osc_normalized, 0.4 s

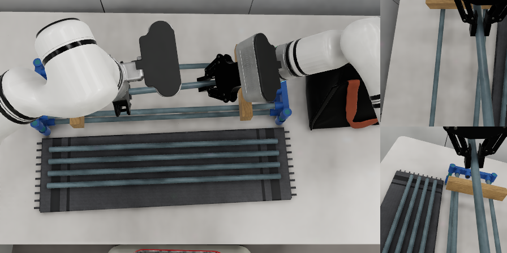R 421 -48 240, 7 67 -74, 96 16 23, 12. L 386 98 288, 24 -2 -97, -96 -15 -23, 12. Camera 145 -4 981, 25 -2 -97, 0 -100 2

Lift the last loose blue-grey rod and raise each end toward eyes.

[-0.092, -0.030, 0.127, -0.389, -0.049, -0.302, 1.00, 0.089, 0.037, -0.118, -0.398, -0.062, -0.309, 1.00]
